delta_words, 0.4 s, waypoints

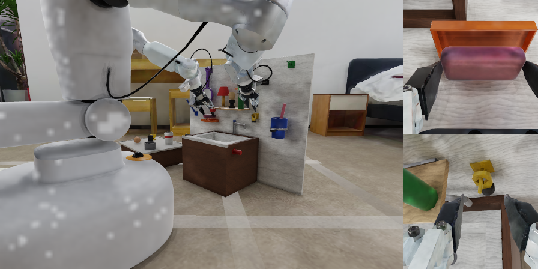R 231 68 1019, 33 65 69, 68 34 -65, 36. L 41 127 1262, 39 85 36, -69 1 73, 73. Camera 448, 0 18 98, 100 0 0

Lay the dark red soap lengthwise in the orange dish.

R right 0 tipaway 0 open 1 L left 1 down 13 tipaway 0 close 15
